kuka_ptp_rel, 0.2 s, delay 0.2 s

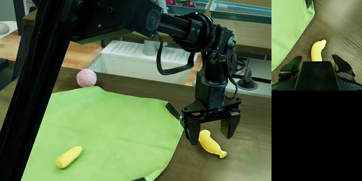R joints -19 32 -7 -1 64 -57, 379 -135 30, 1 0 -100, 61 -79 1, 55. Camera -151 -199 404, 82 29 -49, 34 -94 0

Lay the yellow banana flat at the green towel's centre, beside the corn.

PTP_REL {A1 -0.03, A2 0.44, A3 0.26, A4 0.00, A5 -0.67, A6 -0.01}
GRIP(56.0)
